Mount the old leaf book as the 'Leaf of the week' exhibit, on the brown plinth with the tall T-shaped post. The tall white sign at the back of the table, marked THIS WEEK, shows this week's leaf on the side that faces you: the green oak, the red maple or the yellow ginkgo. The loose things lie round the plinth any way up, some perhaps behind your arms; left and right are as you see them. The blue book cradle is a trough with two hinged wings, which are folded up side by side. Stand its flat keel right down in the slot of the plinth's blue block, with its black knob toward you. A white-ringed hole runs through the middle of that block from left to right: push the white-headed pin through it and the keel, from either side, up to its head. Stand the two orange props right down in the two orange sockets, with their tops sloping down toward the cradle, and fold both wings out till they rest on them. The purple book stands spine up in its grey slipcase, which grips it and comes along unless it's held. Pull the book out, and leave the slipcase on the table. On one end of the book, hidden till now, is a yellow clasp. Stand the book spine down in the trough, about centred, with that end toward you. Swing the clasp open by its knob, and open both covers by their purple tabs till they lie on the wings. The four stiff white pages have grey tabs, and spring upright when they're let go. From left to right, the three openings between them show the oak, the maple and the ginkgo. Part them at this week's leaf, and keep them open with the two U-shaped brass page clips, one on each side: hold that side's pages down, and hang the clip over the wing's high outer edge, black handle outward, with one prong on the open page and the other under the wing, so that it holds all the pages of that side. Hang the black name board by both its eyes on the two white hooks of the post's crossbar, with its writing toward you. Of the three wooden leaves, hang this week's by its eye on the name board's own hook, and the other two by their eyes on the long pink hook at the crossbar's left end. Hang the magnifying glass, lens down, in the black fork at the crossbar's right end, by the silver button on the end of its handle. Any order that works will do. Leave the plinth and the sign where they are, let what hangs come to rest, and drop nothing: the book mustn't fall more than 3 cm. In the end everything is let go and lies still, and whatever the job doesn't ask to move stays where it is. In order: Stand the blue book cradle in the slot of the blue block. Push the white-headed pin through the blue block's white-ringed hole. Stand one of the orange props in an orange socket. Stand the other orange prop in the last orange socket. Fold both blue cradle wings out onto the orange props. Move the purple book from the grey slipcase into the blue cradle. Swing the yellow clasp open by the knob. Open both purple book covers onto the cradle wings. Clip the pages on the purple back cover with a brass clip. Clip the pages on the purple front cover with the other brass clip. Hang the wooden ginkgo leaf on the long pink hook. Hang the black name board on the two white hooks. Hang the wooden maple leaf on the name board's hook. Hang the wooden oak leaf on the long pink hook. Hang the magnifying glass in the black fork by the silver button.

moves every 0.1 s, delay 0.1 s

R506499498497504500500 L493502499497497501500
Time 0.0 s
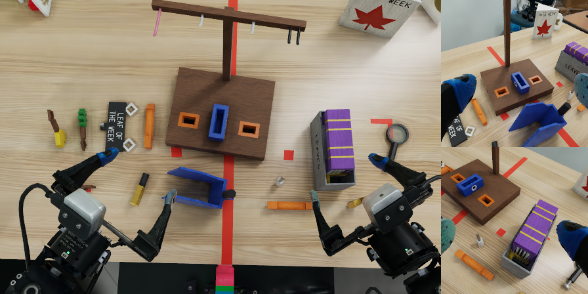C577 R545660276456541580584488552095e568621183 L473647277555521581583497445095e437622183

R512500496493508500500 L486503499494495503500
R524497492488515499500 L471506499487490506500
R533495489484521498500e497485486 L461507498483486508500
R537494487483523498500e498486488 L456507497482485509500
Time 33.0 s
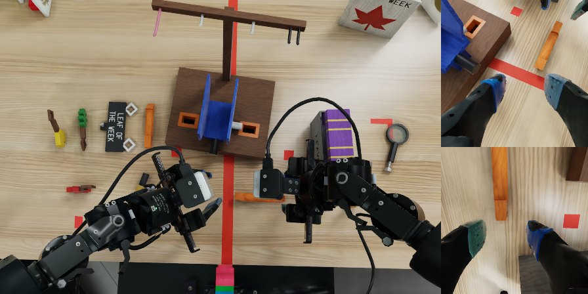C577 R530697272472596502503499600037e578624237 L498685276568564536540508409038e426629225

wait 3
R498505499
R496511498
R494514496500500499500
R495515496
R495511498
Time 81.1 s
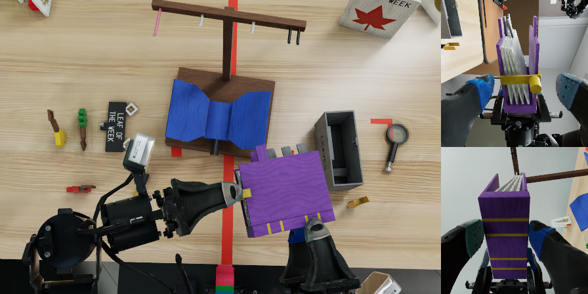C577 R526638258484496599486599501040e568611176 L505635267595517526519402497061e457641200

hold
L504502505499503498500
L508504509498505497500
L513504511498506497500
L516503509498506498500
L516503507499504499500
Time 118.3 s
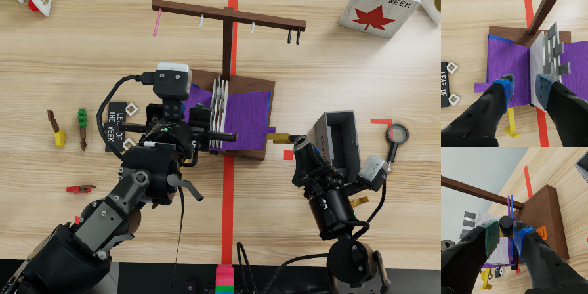C577 R532670292470526592552585492012e550637194 L486662307507580559600493497021e446639235

L494499517496490502500
L497500508498495501500e516503502
L499500503e513505496
hold
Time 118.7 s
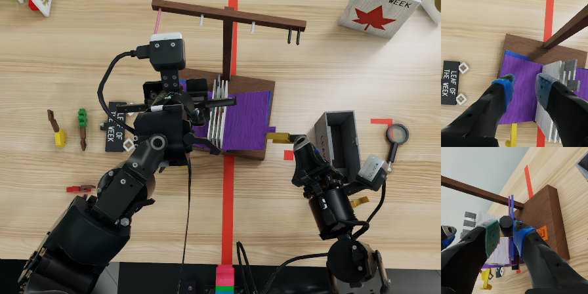C577 R532669292470526592552585493012e550637194 L485661312502582558600494506021e452638241

L498503498
L498501499
L498501500
hold
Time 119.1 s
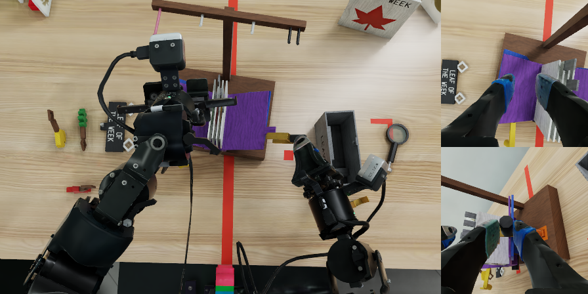C577 R532669292470526592552585493012e550637194 L484661311501582557600494506021e453639240

hold
hold
L500501500500500500540
L500500500500500500540
L500501499500500500540
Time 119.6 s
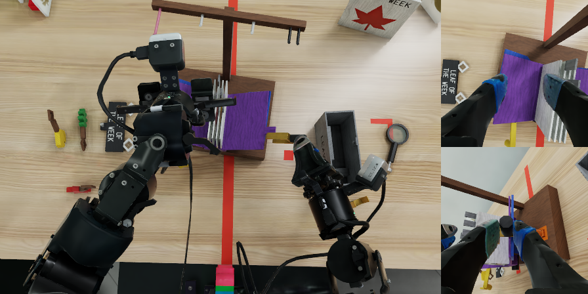C577 R532669292470526592552585493012e550637194 L484661311501582557600494506055e453639240

L500500500500500500539
L500500500500500500527
L500499501500500500511
hold
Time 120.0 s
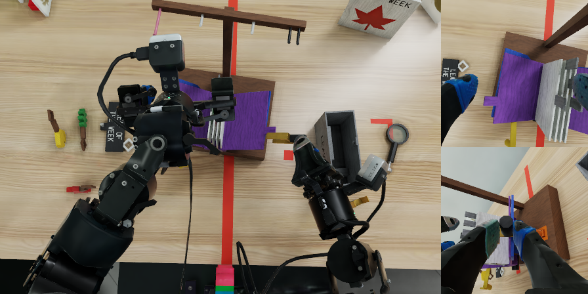C577 R532669292470526592552585493012e550637194 L484662311501582557600494506094e453639240

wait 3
L499502499500499500500
L499504498500497500500
L498508496500495500500
L499512494500494500500e519509484
L506511494500496501500e526509484
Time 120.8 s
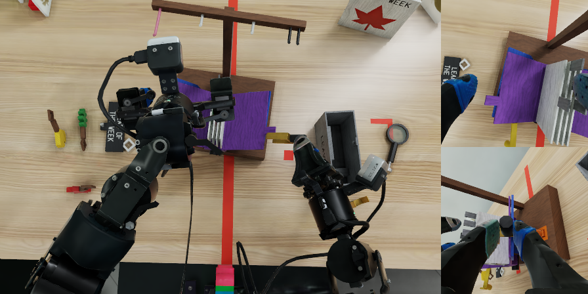C577 R532669292470526592552585493012e550637194 L483664310497582558599496512094e455640238

L515508494
L521506498498505500500
L524506502498511501500
L525507504498515501500e510499505
